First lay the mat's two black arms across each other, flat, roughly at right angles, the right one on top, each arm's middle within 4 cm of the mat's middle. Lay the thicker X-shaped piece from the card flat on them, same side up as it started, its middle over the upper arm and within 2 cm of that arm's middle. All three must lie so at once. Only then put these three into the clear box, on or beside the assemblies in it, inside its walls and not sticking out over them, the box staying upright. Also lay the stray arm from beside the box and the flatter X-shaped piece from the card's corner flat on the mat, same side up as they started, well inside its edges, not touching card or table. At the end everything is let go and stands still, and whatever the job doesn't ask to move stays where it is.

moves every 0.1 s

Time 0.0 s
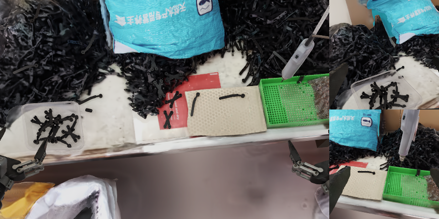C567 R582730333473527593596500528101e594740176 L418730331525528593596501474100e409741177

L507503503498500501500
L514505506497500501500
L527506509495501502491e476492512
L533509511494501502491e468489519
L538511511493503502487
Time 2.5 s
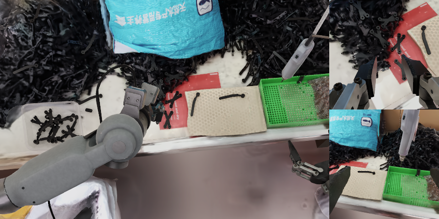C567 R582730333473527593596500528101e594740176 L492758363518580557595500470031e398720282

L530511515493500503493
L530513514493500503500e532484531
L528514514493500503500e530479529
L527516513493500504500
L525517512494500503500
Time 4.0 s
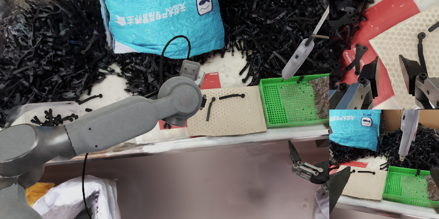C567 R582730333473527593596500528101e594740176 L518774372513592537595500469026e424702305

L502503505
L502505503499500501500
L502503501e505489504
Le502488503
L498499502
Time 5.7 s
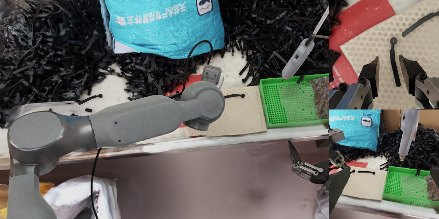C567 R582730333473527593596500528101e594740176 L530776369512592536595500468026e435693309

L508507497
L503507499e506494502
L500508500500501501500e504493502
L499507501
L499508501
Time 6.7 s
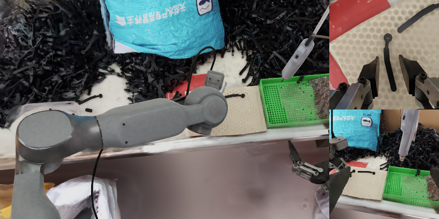C567 R582730333473527593596500528101e594740176 L532782369512593536594500467026e438692310

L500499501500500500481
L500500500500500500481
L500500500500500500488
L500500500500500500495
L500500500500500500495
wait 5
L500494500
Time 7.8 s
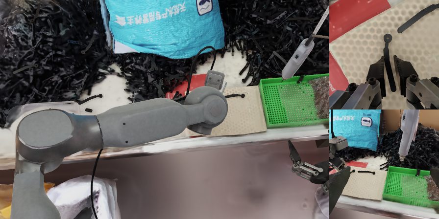C567 R582730333473527593596500528101e594740176 L532782369512593536594500467012e439691310

L500488500
L508486496
L514488493
L513493493
L511499494500499500490
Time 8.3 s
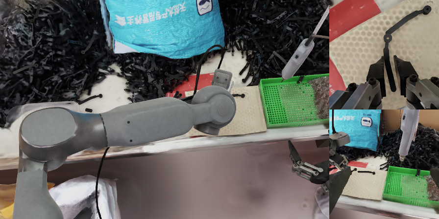C567 R582730333473527593596500528101e594740176 L535778367512593536594500467012e441690310

L510503494
L512505492
L508505495
L504503497
L503505498
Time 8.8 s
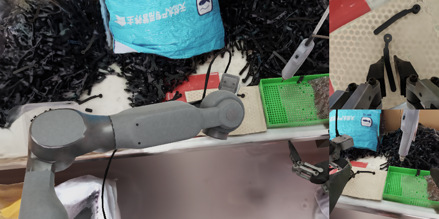C567 R582730333473527593596500528101e594740176 L540779365512593536595501468012e445691310

L502507498
L502509498
L502506498
L501505499
L500504500
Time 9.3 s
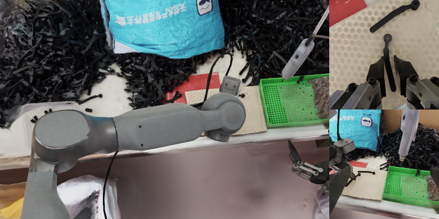C567 R582730333473527593596500528101e594740176 L540781364511593536595501468012e446692310

L500503500
L500502499
L500501499500500500514
L500501499500500500514
L500501499500500500512
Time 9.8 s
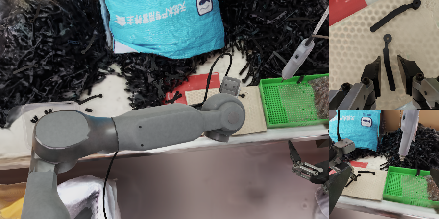C567 R582730333473527593596500528101e594740176 L540782365511593536595501468021e446692310

hold
hold
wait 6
L500495500501501500500
L500489501501503499500
L501487503502510499500
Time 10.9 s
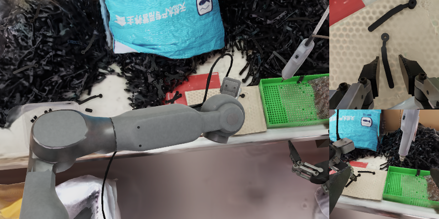C567 R582730333473527593596500528101e594740176 L541781364512592536594500466025e445692310

L502487505504516498500
L502490505504518498500
L501494506503518499500
L502495508503517498500
L502496509503517498500e492479501
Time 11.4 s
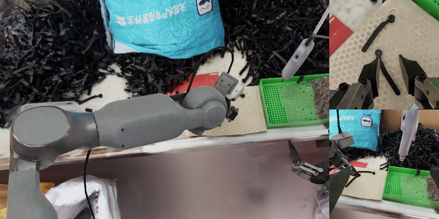C567 R582730333473527593596500528101e594740176 L544776366530589535576499435025e437686310

L501498510503517498500e495475501
L500497513504517499500
L499499513503516498500
L500499513502516497500
L500499514502516497500e505484500
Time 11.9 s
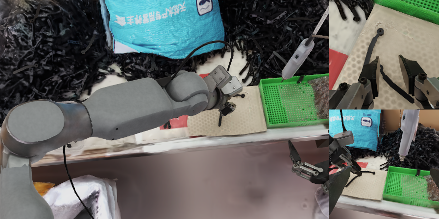C567 R582730333473527593596500528101e594740176 L546776369544585527553500415025e435680310

L500499515502516497500e509485501
L501500515503517498500
L501501514502515498500
L500500511501509499500
L500500511501508498500
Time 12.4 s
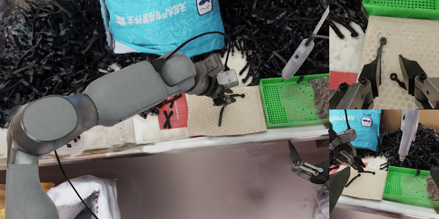C567 R582730333473527593596500528101e594740176 L548775374555582515526500403025e441677311

L502501508501511497500
L500502510501510498500e508516500
L501502510501509498500e509518500
L505500508500509496500
L503499507500505498500
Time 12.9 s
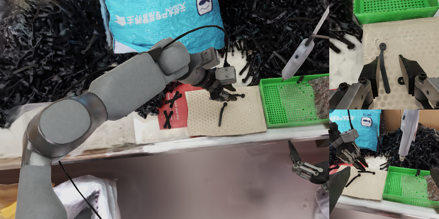C567 R582730333473527593596500528101e594740176 L549776376561579505507500400025e446682311

L499500507
L499499503
hold
hold
L501504501
L501508501
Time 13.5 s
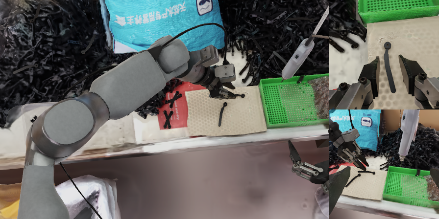C567 R582730333473527593596500528101e594740176 L549777378561579505507500400025e447684311

L500509501
L499507501
L500507501e496512499
L500507500e496514499
L502503500
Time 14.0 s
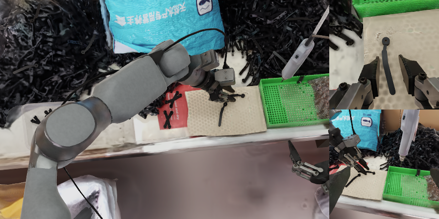C567 R582730333473527593596500528101e594740176 L549781377561579504507501400025e447688311

L499501502
L499501502
hold
hold
L500499502500499500482
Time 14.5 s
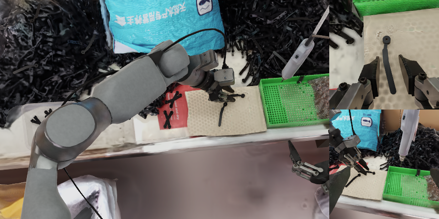C567 R582730333473527593596500528101e594740176 L549782377561579504507500400025e447689311

L500499502500499500482
L500500501500499500488
L500500500500500500495
L500500499500500500495
hold
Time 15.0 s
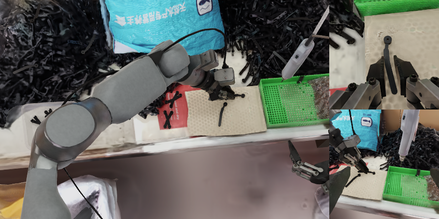C567 R582730333473527593596500528101e594740176 L549782378561579505508500400012e447689311

hold
hold
hold
hold
L499493500500501500490
L499487500500502500490
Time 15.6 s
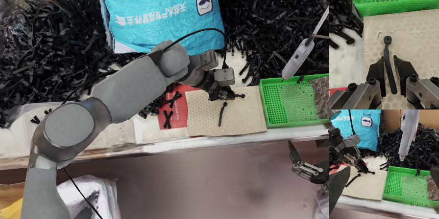C567 R582730333473527593596500528101e594740176 L549781377561579504507500400012e447689311

L496484493501508500490
L493486484501514500490
L489494480500516500490e495502500
L488501481500515501490e495507499
L495501488500508499490
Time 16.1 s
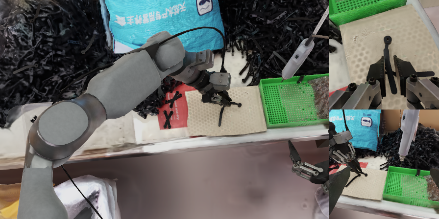C567 R582730333473527593596500528101e594740176 L545777370560580491485501401012e445687311

L497501489500507499490
L495502487500508500490
L494504489500507501490
L495504491500507500490
L497503495500504500490e499508499
